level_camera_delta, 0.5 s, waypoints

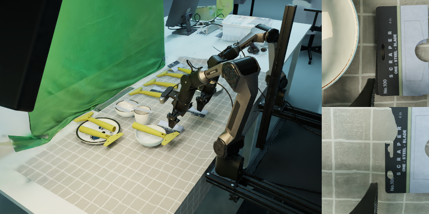R 197 686 1169, -17 98 11, 49 -2 87, 84. L 65 680 1030, -21 94 26, 53 -11 84, 83. Camera 746, 0 52 86, 100 0 0

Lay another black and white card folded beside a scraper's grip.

R495547504500499499501 L496548505499492500501
